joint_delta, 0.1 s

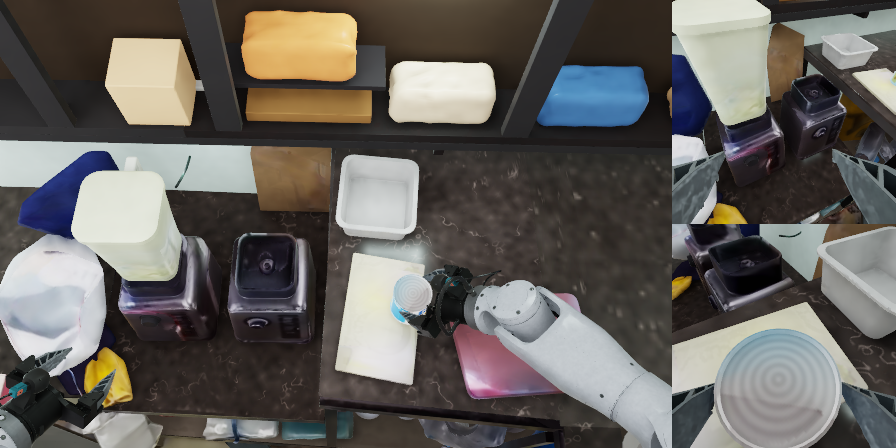R joints 12 -20 -37 -108 72 16 18, 435 -148 320, 39 60 -70, 84 -54 0, 82. L joints -1 54 5 -128 -64 24 -44, 255 388 450, 75 -34 -57, -40 -92 1, 83. Camera 25 -7 1437, 45 1 -89, 3 -100 0

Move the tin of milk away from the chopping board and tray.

R470455501525514479478497
